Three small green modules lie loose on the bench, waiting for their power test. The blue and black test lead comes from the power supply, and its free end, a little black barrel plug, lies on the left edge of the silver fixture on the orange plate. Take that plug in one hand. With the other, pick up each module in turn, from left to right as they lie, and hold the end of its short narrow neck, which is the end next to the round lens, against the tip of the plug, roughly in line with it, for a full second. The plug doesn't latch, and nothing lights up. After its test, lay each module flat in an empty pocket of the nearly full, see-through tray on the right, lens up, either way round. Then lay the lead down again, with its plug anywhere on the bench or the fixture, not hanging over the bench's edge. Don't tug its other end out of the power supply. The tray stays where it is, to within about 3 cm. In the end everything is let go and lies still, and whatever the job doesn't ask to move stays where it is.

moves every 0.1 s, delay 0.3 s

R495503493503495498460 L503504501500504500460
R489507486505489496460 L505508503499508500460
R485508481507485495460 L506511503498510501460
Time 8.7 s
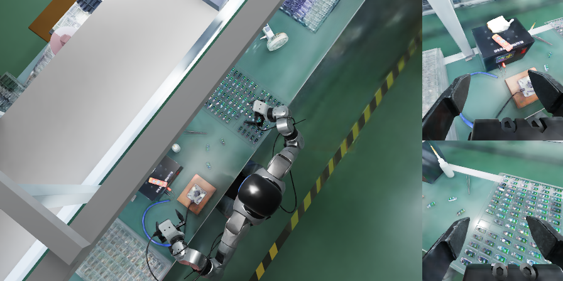C581 R539831333421559517524504597076e592827299 L456813222458560568585499553075e504804171

R484508480507484494476 L506510503498511502473
R484509480507484494488 L507510503498511502485
R485509479508483494500 L506510504498511502500
R485509479508483494500e503492505 L506510504499511501500
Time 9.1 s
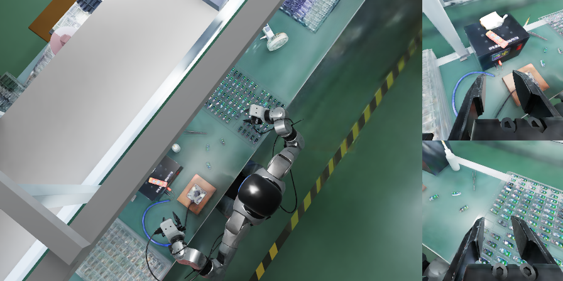C581 R535834328422562510511498599028e593827299 L458816223466561571590498544026e505805171

R485508480507483493500e502489508 L507511503499512501500
R484508478505482493500 L507511503498512501500
R484509478505482494500 L506511503498511501500
R484509478505481494500 L506511503498511501500
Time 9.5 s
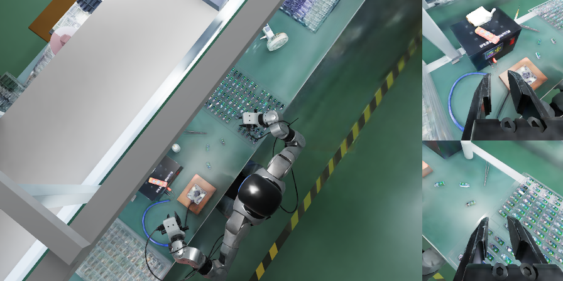C581 R530837321427568501490489599025e592826300 L461820225476562575595499531022e507805170

R484509479505481494500 L507511503498511501500
R485509479504481494500 L507512502499511501500
R486510480503481494500 L507512502499511501500
R486510481503480494500 L507512502499511501500
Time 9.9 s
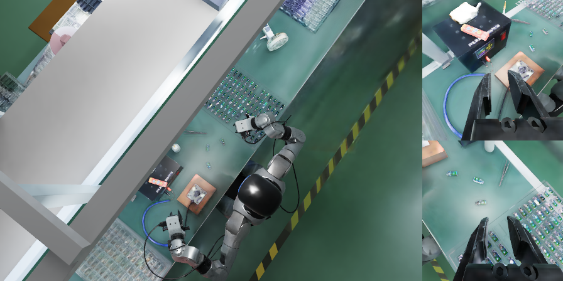C581 R524840314434574489467485593025e590822304 L464824226486563576598500518022e507806170

R487510481503480493500 L507511502498511501500
R487511481503480493500 L507511503498511501500
R487511481503479494500 L507511503498512501500
R487511482503479494500 L507511504498512501500
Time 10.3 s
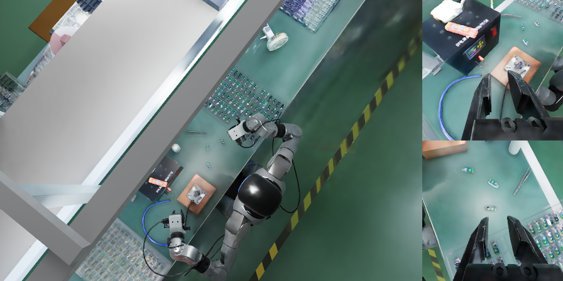C581 R519843307443579476445485582025e585820309 L466828227496564577600501505022e507806170

R488511483503478494500 L507511503498512501500
R488511483503478495500 L508511503498512501500
R488511483503477495500 L508511503499512501500
R487510483503477496500e473492507 L508511504499512501500
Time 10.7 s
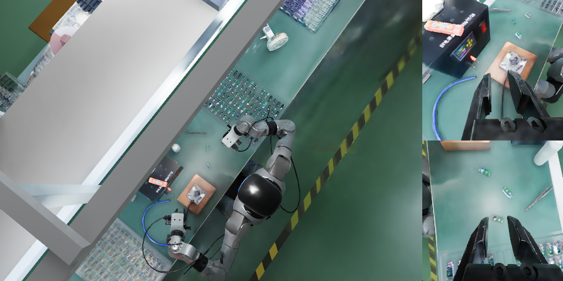C581 R514846300457583465424487564025e577817313 L469833228506565575600500491022e506806170

R487509484503477496500e472491506 L507510504499512501500e493492503
R488509484502477496500 L507511503498512501500e492490504
R489509482500477496500 L507510504499512501500
R488508485502477497500 L507510505500511500500
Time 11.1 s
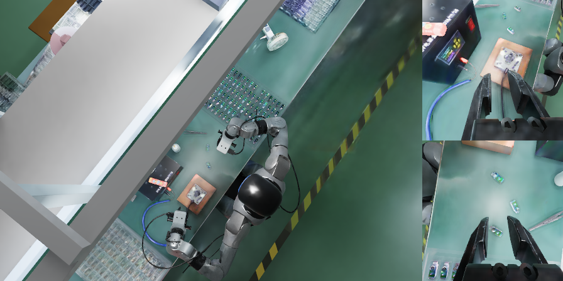C581 R509850293474587458407490537025e566816315 L472838229517567572597501476022e504806171

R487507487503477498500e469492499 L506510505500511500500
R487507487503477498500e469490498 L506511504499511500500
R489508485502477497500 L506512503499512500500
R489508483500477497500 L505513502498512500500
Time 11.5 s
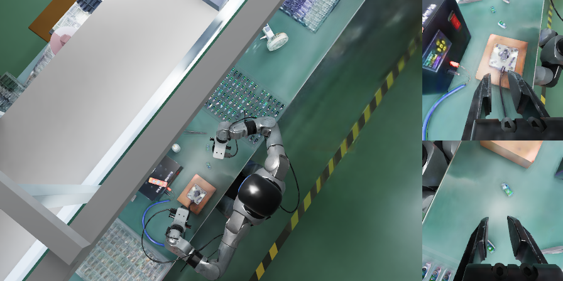C581 R506853287489588454401494512025e557815315 L474841230525568569594501465022e501804173

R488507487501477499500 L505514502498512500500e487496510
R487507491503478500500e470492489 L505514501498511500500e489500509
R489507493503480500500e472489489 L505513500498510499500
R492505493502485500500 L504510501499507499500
